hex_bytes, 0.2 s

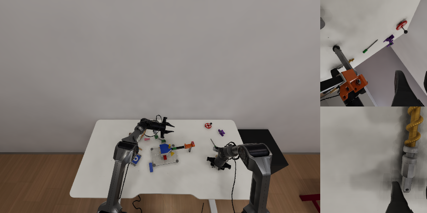R 361 1001 341, 2 100 -3, 91 -3 -42, 34. L 73 869 562, 86 48 15, 17 -55 82, 26. Camera 1019, -1 75 67, 100 2 0

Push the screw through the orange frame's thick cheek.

80580482C81280A800B39800800800800800800BC9
